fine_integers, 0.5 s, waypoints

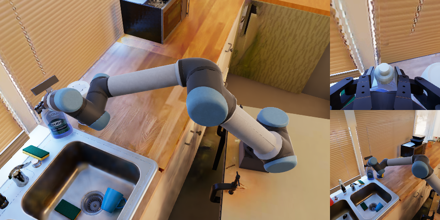R 899 140 509, 70 -40 -59, -48 -88 2, 36. Camera 303 741 1268, 13 -64 -75, -98 -19 0
89907,13967,50919,25268,-6317,12673,3550

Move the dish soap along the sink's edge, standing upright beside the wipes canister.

87873,14997,54519,24732,-7418,12376,18
